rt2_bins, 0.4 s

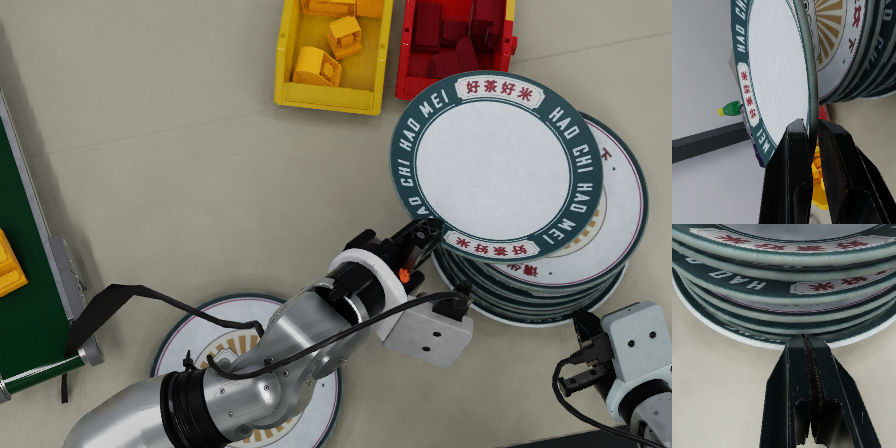R 289 -265 50, 85 24 -47, 28 -96 0, 0. L 344 -115 180, 58 -66 -48, -32 36 -88, 8. Camera 79 -9 914, 36 -3 -93, -10 -100 0

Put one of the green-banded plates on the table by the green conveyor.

0 128 128 128 128 128 128 255 169 206 120 128 127 200 255
